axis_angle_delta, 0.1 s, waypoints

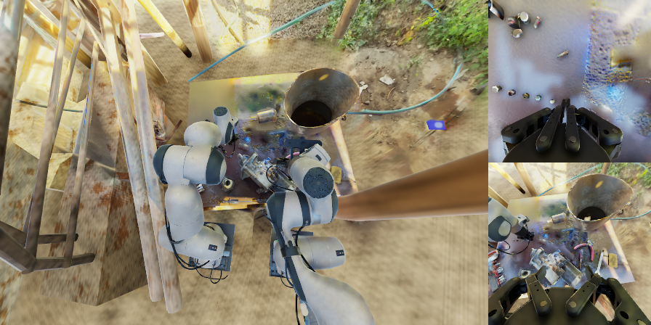R 347 -150 397, 49 0 -87, 2 -100 1, 89. L 580 181 22, -1 -2 -100, 23 -97 2, 7. Camera 65 -9 1125, 33 7 -94, 10 -99 -4

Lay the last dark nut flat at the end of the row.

right gripper: 8.9
left position: -0.8 0.2 0.2; rotation: 0.76 -0.26 -0.59 1.1; gripper: 0.0
